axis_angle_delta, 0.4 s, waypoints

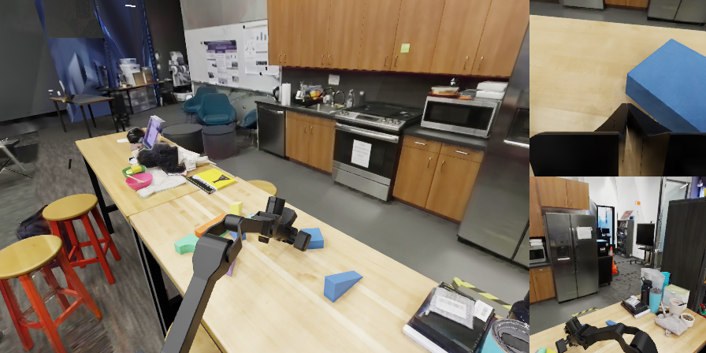R 649 41 29, 77 -13 -62, -16 -99 0, 0. Camera -104 -313 665, 77 48 -43, 52 -86 -3

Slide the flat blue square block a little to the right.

position: 1.1 -1.7 -0.6; rotation: -0.02 -0.24 0.97 0.3
